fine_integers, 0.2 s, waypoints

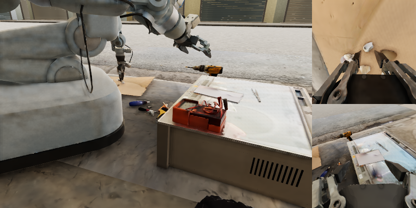R 297 -321 368, 77 24 -59, 29 -96 -1, 101. L 257 567 39, 0 1 -100, -58 -82 0, 39. Camera -196 -961 512, 40 82 -40, 90 -44 0
29714,-32071,36844,-26538,-3807,-13408,10140,25720,56728,3875,-29885,9529,89,3918

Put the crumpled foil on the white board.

28531,-24328,32820,-26608,-6425,-10990,10140,25950,56696,9785,-29917,9534,9,3998
